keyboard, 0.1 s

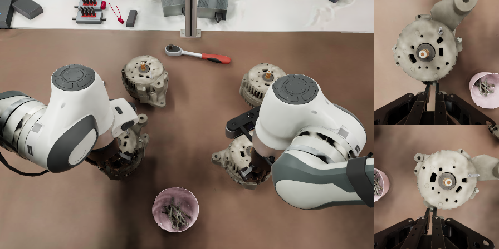R 174 779 340, 1 100 0, 87 0 49, 8. L -192 784 365, -1 100 0, 98 1 -19, 13. Camera 911, 0 84 54, 100 0 0

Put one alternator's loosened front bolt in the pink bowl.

R> d1 r1 q2 x8 L> x1
